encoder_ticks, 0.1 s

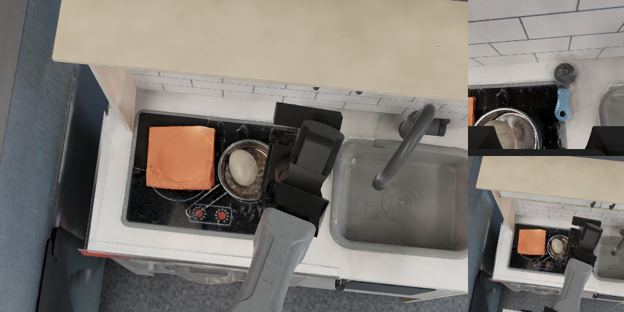R joints -16 105 69 -22 -11 -9, 402 -86 52, 54 5 -84, -4 -100 -8, 31. Camera 161 -30 1217, 22 2 -98, 10 -99 0
1868,3243,2828,1796,1919,1944,31

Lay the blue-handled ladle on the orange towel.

1867,3204,2783,1923,1964,1973,31
